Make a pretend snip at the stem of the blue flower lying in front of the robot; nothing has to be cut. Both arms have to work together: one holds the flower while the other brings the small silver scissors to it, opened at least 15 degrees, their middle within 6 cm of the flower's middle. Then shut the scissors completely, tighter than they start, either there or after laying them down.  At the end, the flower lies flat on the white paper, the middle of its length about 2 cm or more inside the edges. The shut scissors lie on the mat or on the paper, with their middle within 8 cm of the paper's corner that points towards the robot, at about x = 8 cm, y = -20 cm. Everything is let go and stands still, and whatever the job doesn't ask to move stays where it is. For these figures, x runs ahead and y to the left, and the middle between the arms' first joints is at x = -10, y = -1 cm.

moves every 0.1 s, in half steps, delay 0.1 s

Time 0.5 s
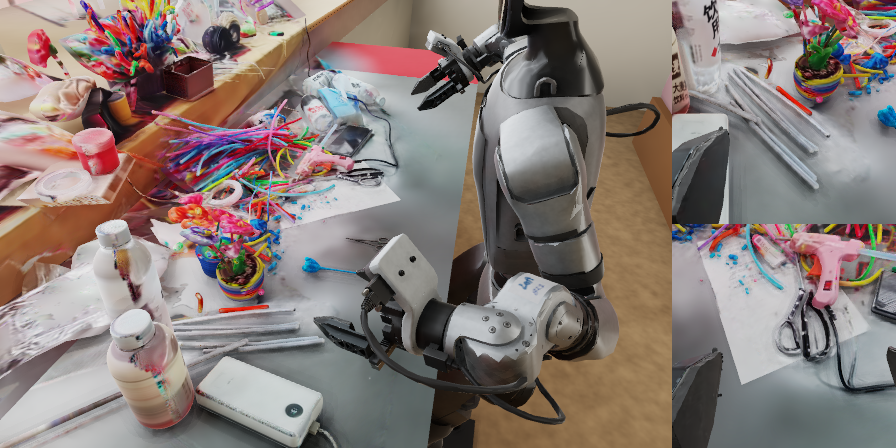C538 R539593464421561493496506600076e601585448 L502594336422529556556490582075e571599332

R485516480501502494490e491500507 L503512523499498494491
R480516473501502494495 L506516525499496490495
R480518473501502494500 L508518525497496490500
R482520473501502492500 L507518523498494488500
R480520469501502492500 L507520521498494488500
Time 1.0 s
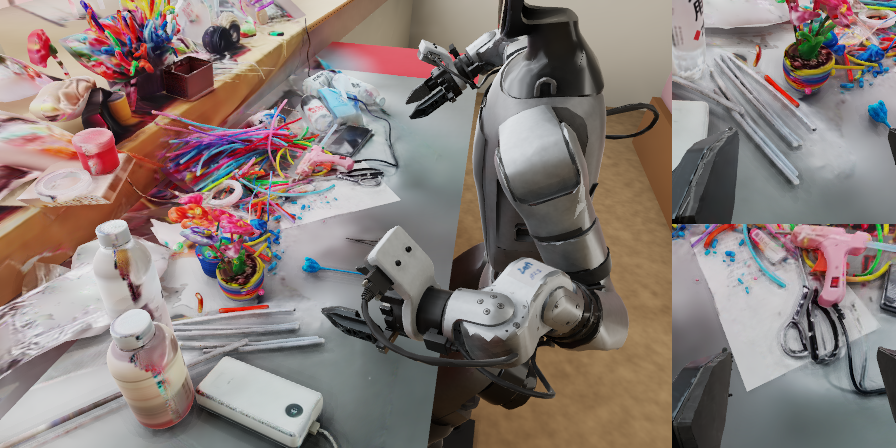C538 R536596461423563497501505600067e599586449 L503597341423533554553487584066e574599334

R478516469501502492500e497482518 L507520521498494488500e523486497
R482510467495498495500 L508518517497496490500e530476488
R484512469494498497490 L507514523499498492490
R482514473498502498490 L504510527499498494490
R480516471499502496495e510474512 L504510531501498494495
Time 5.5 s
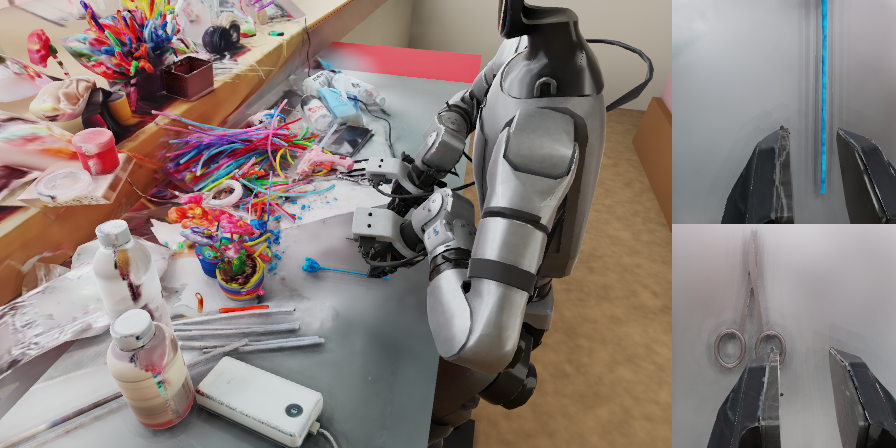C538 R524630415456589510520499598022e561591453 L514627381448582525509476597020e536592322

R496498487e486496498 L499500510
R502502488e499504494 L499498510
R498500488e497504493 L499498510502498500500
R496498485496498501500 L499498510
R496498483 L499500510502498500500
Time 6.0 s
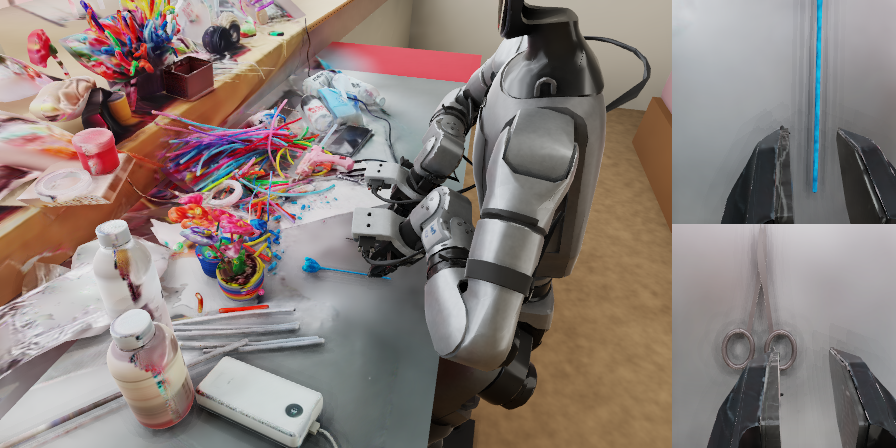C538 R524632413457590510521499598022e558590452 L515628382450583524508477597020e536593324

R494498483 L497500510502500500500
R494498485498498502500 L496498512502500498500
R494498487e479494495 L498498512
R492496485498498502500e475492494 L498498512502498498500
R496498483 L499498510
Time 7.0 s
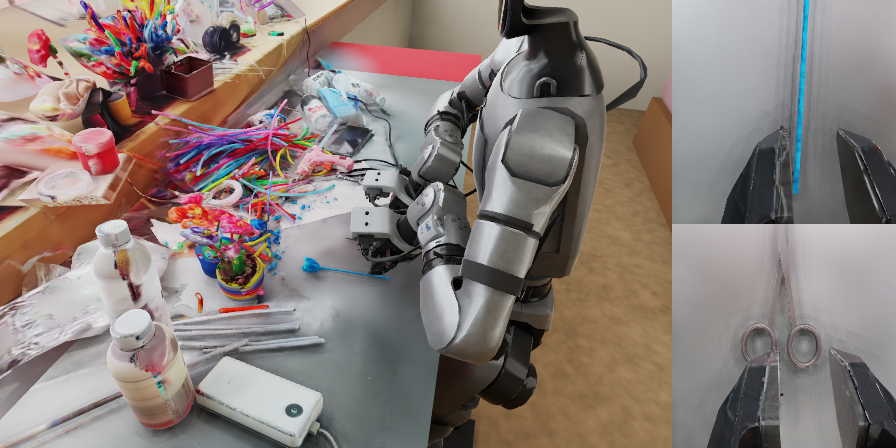C538 R524634410460591510522499598022e554590450 L515630385453585522504477597020e535596328

R495492491 L497494504
R493492493 L497494506
R493492493 L497494506
R497494493 L497494506
R499496494 L497496504
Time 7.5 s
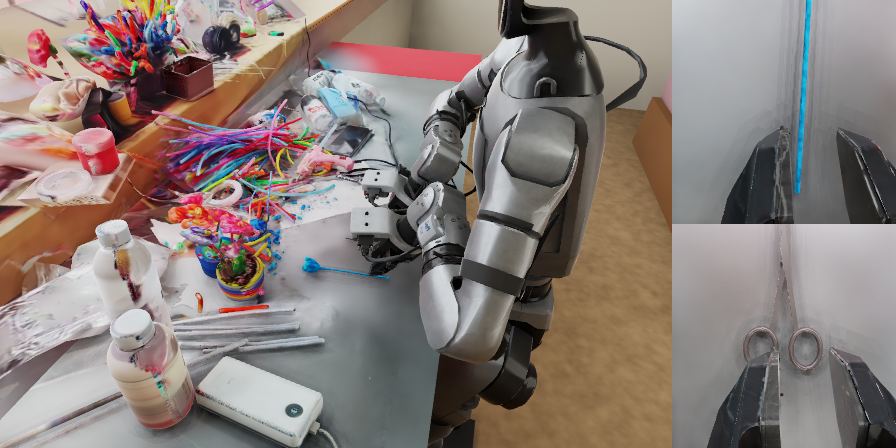C538 R524633410459591510522499598022e553590450 L515630385453585522504477597020e535596328

R499496496 L498496502
hold
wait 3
R498502500
R496506497500498500500
R497508495
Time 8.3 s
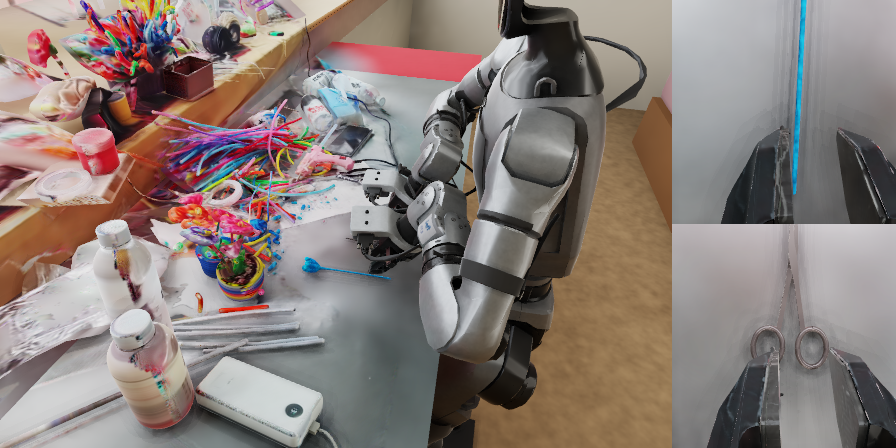C538 R524633409459591509521500598022e553590450 L515630385452585522505477597020e535596328

R497510495502496500500
R498510498
R498510498
R496510497500496500500
R496510497
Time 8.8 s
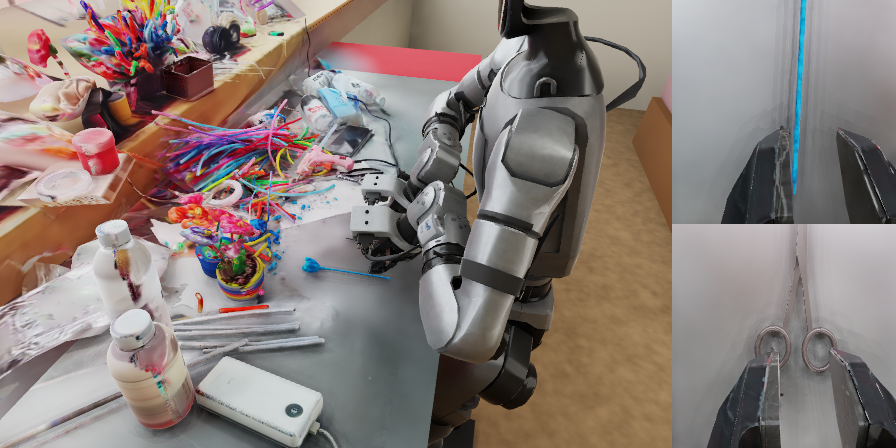C538 R523635408459591508520500598022e552590449 L515630385452585522505477597020e535596328

R496510497
R496510499
R498510500
R498510500
R498510502
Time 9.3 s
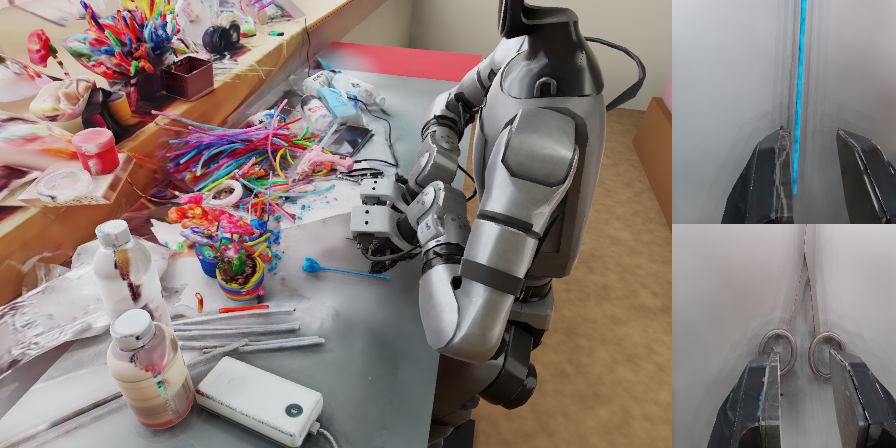C538 R523637408459591508519500598022e552590449 L515630385452585522505477597020e535596328

R498510502
R500510500
R500500500
R500500500
R502498500
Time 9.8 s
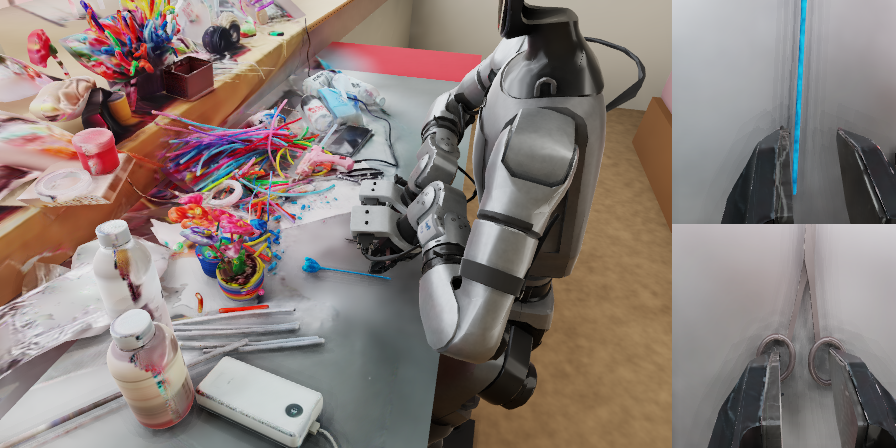C538 R522637407458591507518501598021e552590448 L515630385452585522505477597020e535596328

hold
hold
hold
hold
R498500500498500502529 L498502500500502500500
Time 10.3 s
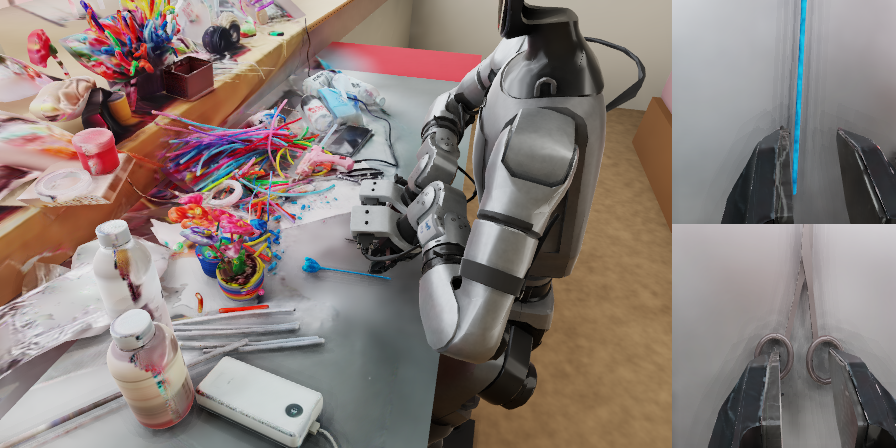C538 R522637408458591508518500598021e552590448 L515630385452585522505477597020e535596328

R498500500498500502529 L494506497
R500502498498500502517 L494508497500504500500
L494510497
L496508497
L496508497
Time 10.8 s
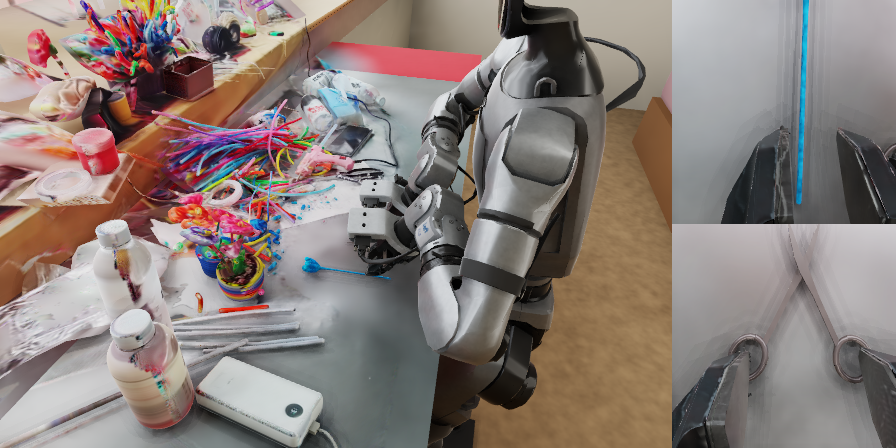C538 R522637407459591507518501598050e553590449 L514630385452584524507476597020e534595327

L496508497500504498500
L496510497
L496510497
L496510499
L494510499
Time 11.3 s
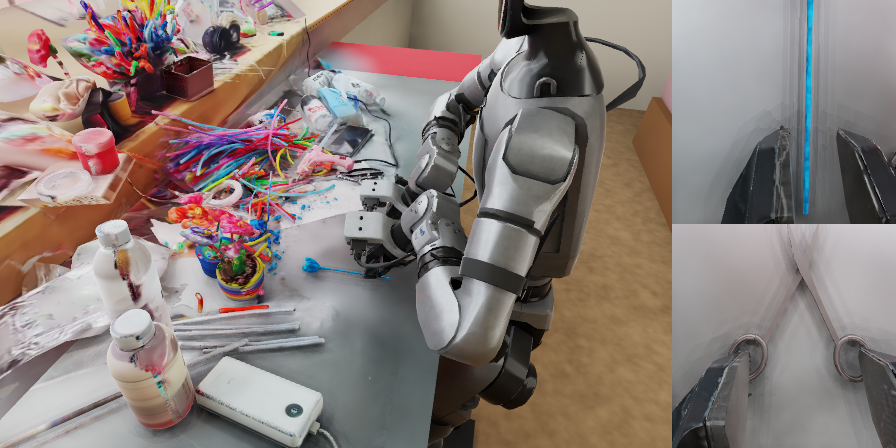C538 R522637407458591507518501598050e553591449 L513632384453584525508476597020e534594326

L496510499
L496510501
L496510501
L498508502
L500508502
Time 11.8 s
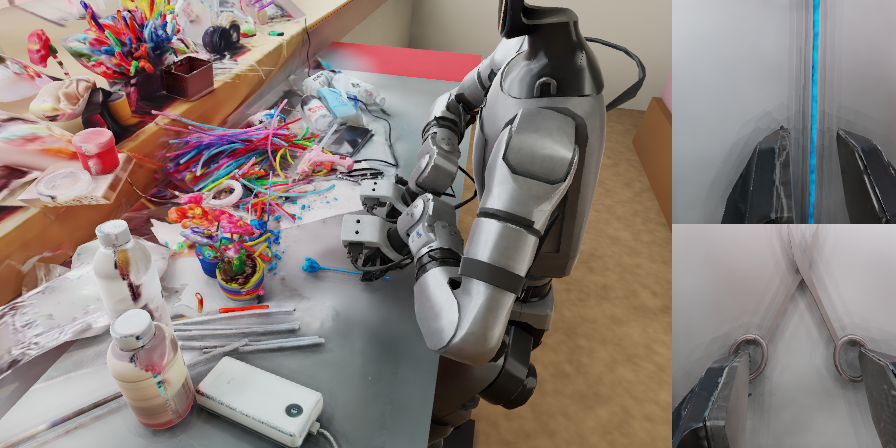C538 R522637407458591507518501598050e553591449 L512634384452584525508476597020e534594326

L500508502
L500510502
L500510502
L502510502
L502510500
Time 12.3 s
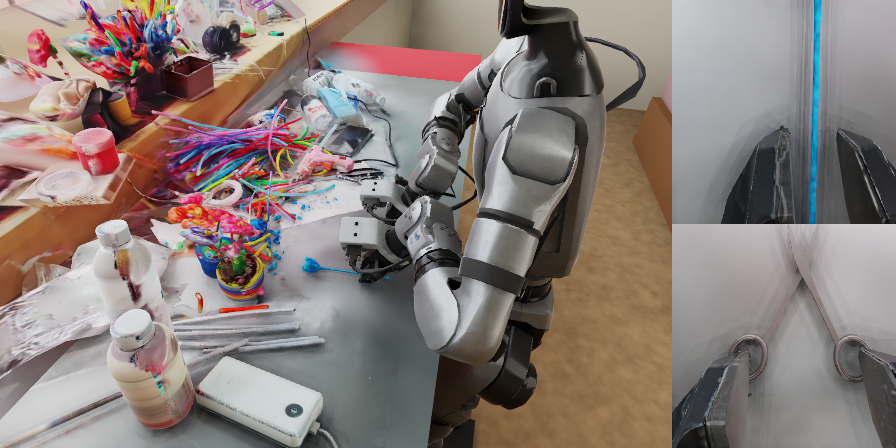C538 R522637407458591507518501598050e553591449 L512635385452584525508476597020e534595326

L502514498
L503516496
L503518494
L505520493494500497500
R500500500 L500500500500500500500
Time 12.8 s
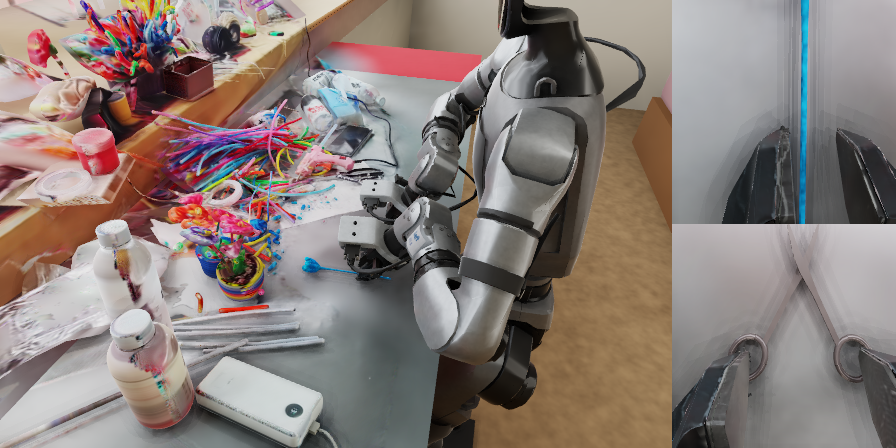C538 R522637407458591507518501598050e553591449 L510635386451583528509473596020e534595327

L500500500
L503502496
L502504498
L503504496
L502504498
L502504498
R500494500 L502504498498500498480
R500488500 L500502498498500500480
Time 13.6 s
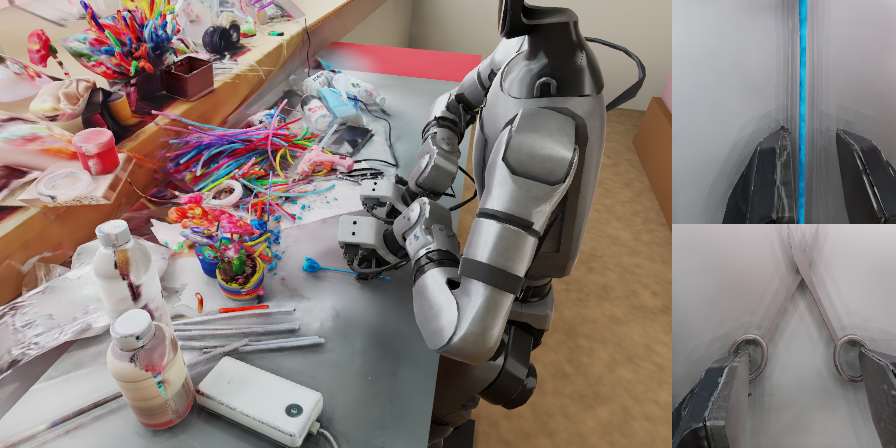C538 R522637407458591507518501598050e553590449 L510635386451583527509474596013e534595327

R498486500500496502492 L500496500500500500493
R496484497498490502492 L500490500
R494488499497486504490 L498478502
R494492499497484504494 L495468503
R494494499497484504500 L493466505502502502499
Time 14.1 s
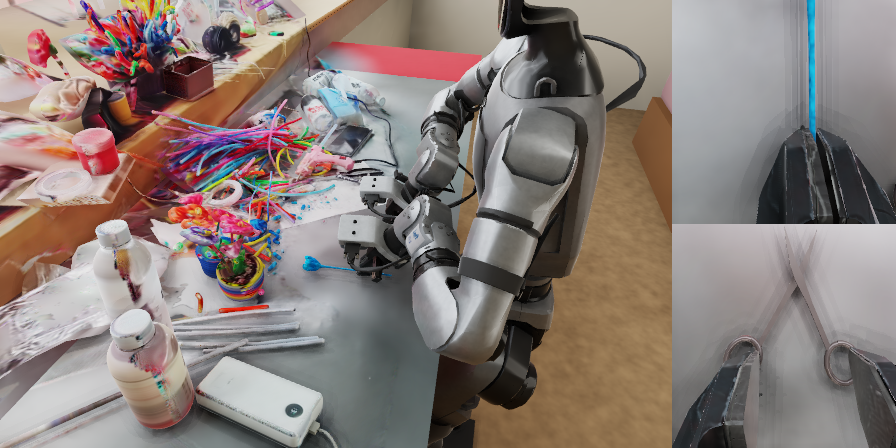C538 R522635408457590506514500599039e552589450 L510633386452583527509474596002e534594326

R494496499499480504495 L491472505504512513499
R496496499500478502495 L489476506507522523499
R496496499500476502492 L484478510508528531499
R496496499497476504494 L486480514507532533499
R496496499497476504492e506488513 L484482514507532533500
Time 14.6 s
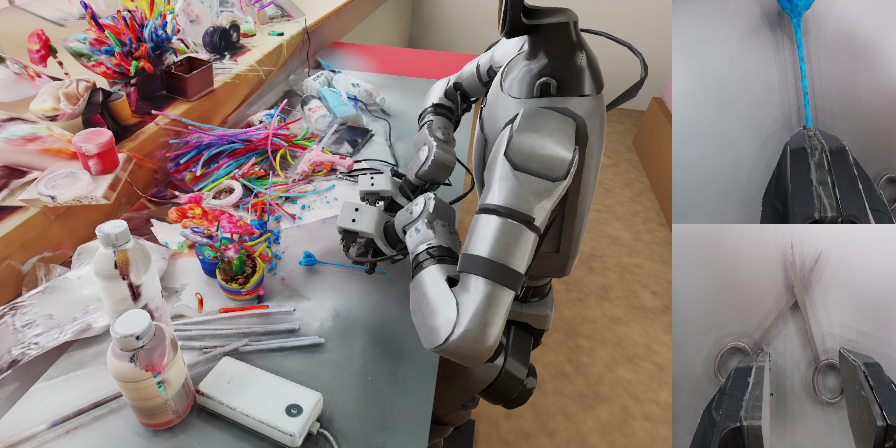C538 R520635410454589500499500600030e551585453 L508628387445576535524474593000e532591324

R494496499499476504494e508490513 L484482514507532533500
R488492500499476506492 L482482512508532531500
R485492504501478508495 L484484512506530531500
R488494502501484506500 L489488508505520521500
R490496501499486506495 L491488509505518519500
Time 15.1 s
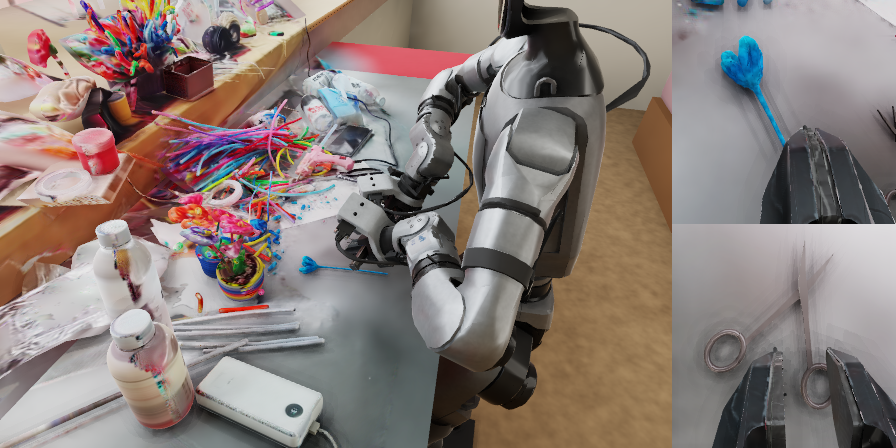C538 R520636411454588492482500598019e552582456 L504625389440560552550478584000e532586320

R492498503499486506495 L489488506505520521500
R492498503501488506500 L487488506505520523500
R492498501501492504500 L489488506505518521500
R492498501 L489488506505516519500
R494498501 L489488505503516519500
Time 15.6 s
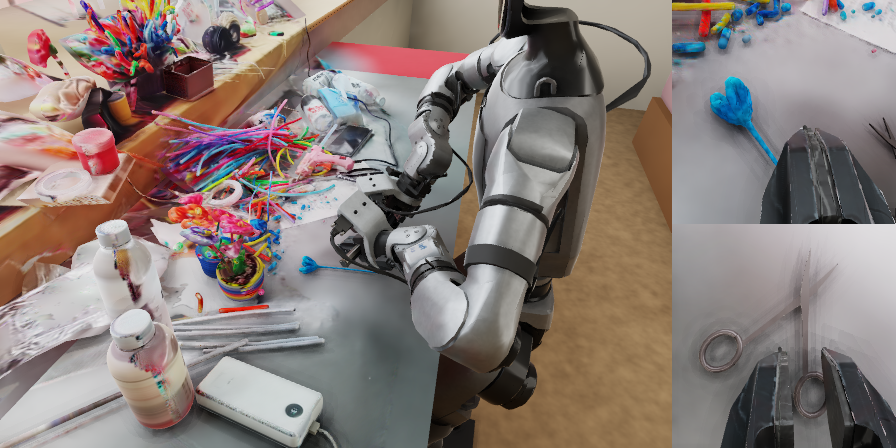C538 R519636411453588488475500597015e552581457 L502623391440550563564483575000e532584318

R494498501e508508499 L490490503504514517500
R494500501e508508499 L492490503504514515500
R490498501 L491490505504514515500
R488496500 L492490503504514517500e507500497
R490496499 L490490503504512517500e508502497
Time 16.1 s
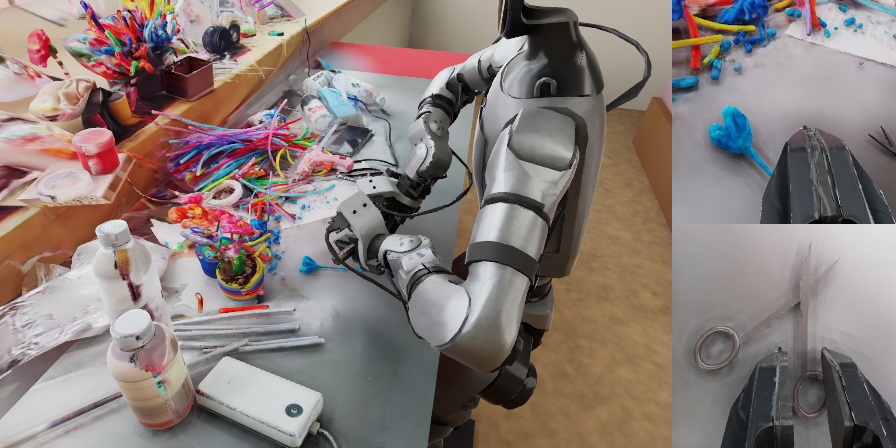C538 R519637411454588488474499597015e553582457 L501622392443543570573488567000e532583317

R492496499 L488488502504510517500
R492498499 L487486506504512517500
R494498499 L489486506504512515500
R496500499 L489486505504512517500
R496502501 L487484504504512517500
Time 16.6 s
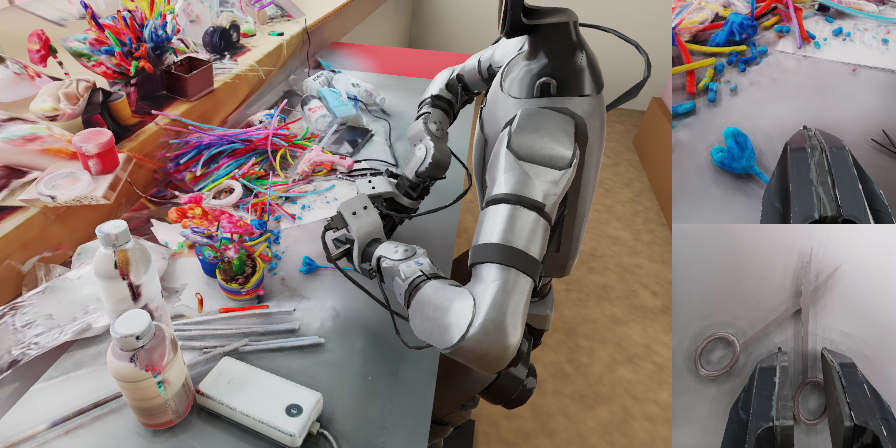C538 R519637411453587488474499596015e553582457 L499621393446536576580494560000e533583317

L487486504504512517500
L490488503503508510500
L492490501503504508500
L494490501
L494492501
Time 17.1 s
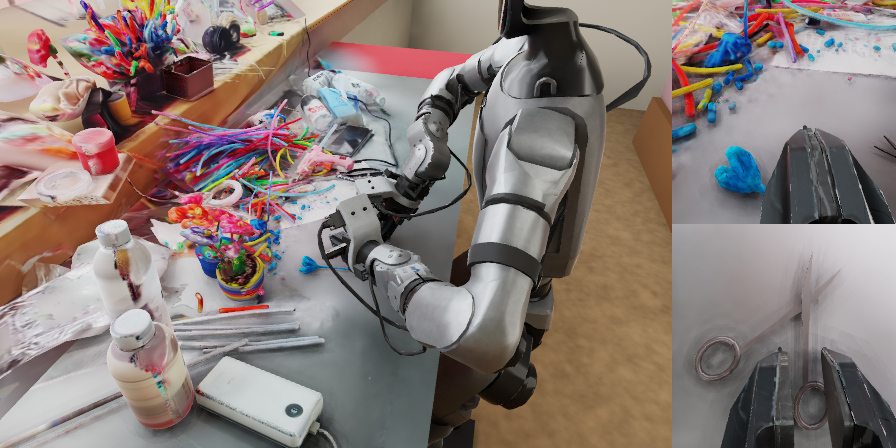C538 R518637411452587488474499596015e553582457 L498620393448532580584498555000e533583317

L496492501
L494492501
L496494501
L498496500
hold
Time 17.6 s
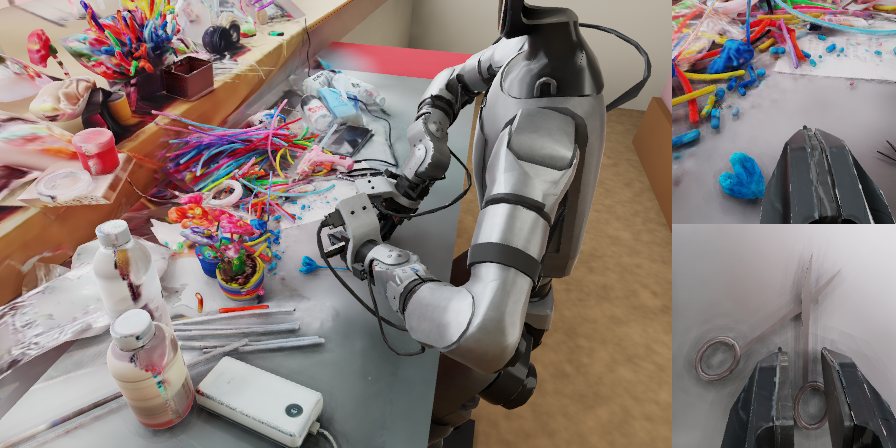C538 R518637411452587488474499596015e553582457 L498620393448531580584499555000e533583317

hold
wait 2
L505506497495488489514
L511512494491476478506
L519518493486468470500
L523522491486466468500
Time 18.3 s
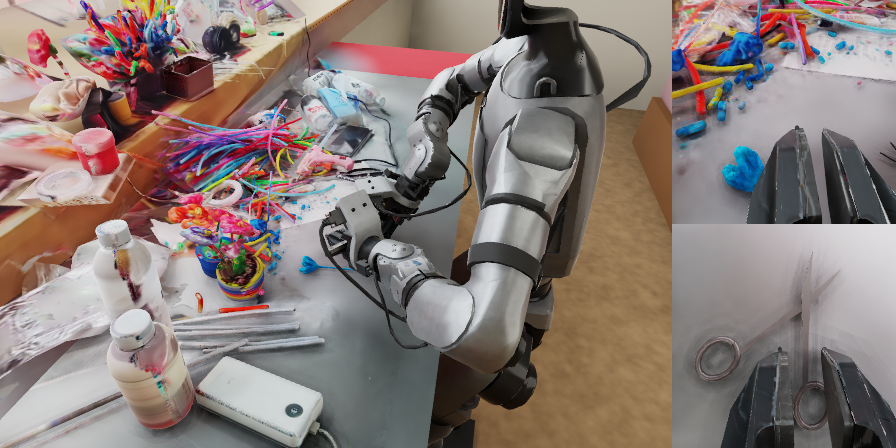C538 R518637411452587488474499596015e553582457 L498620393443535574578497562005e533583317

L525522492487468466505
L525522492487468466505
L525520492487468466505
L525520492486468468500
L525520492486468468500
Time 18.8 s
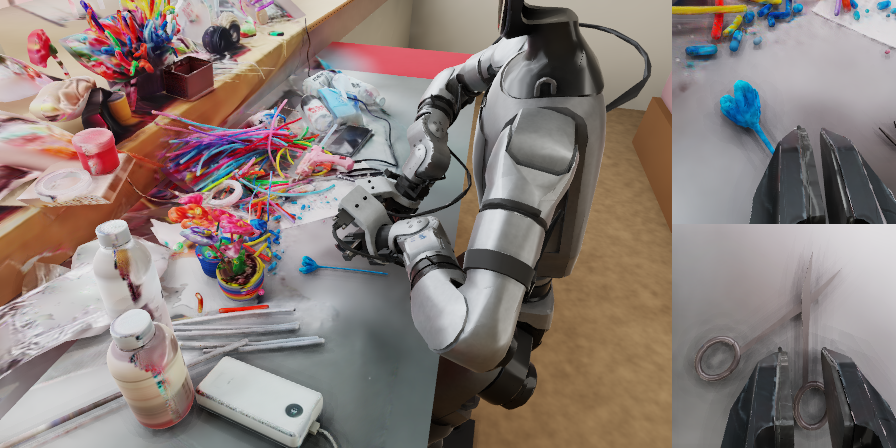C538 R518637411452587488474499596015e553582457 L502623391436555554557488581006e533588320

L527520492486468468500
L528520490486468468500
L528520490484468467500
L521514493489482478500e510526526
L519514495491484480506e513524524
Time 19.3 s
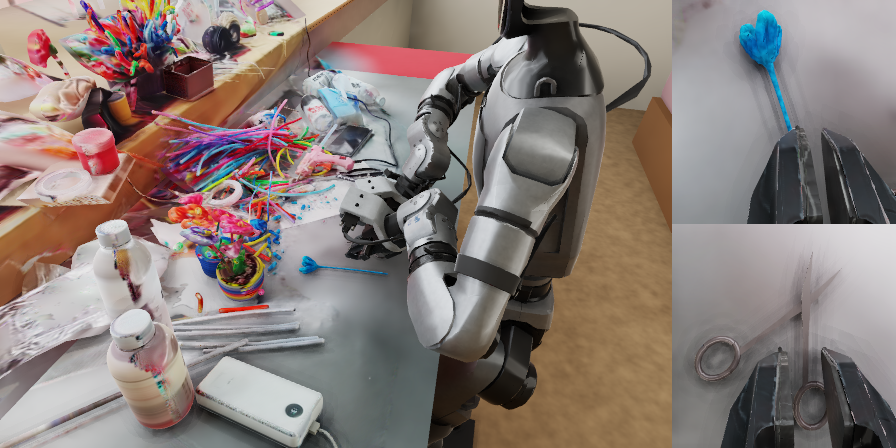C538 R518637411452587488474499596015e553582457 L506626389439573532532485594007e532594327

L516514490491482480506
L519512497493482479500
L515510496494490485500
L514508498496490487500
L513512496498490488500
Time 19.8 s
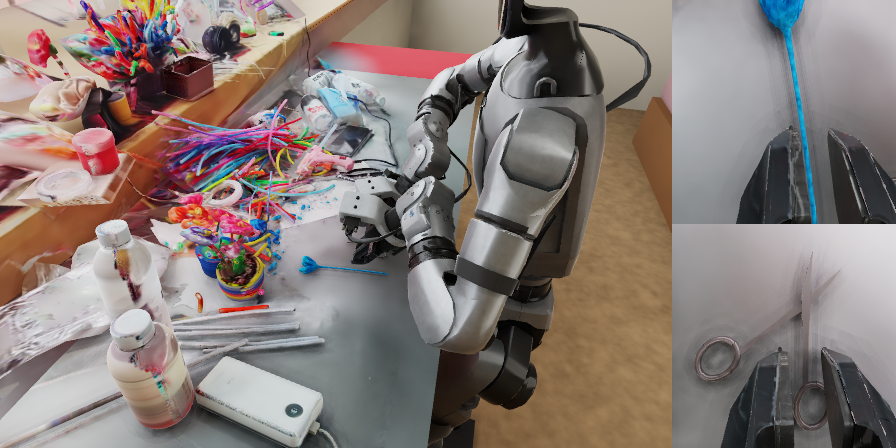C538 R518637411452587488474499596015e553582457 L508628387445581520518488598012e534598332

L512510500499494490500
L510506501501498492500e492496501
L512504504e490496501
L512504504
L514506504
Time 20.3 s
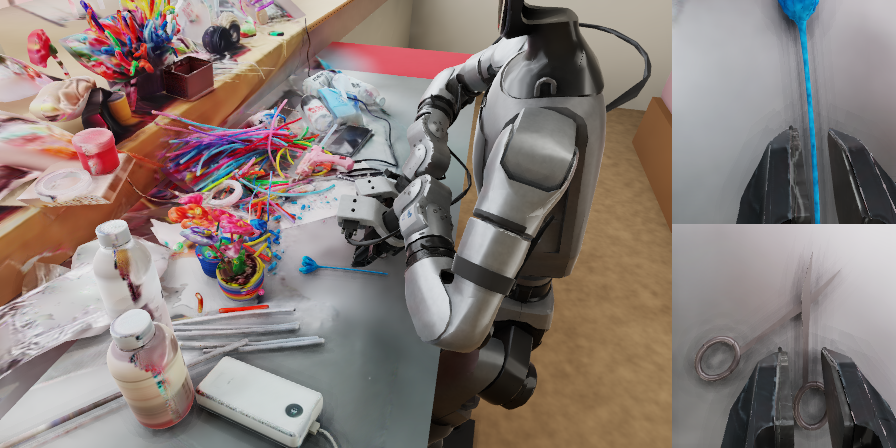C538 R518637411452587488474499596015e553582457 L509629387447583517512487598012e533598332

L510504503
L508502503
L506502503
L504500503
hold
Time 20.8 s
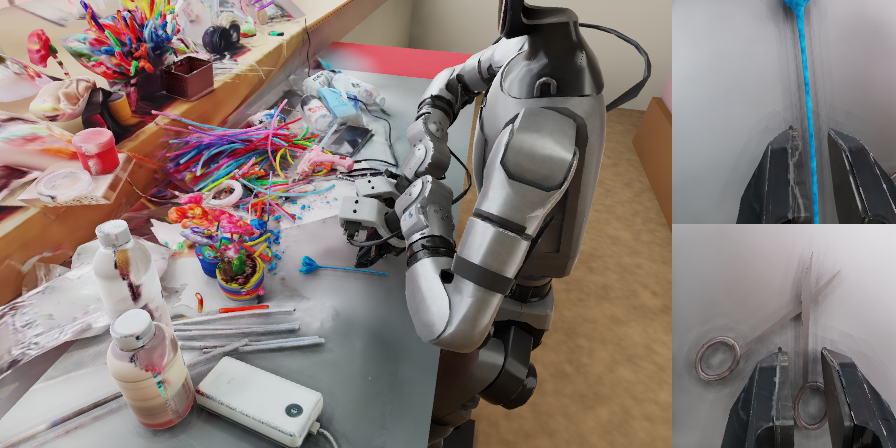C538 R518637411452587488474499596015e553582457 L510629387448584518513487598012e533598332

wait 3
L498504502500498502500
L496508501498494502500
L494510501498492502500
L494510499498492502500
L494510497498490502500
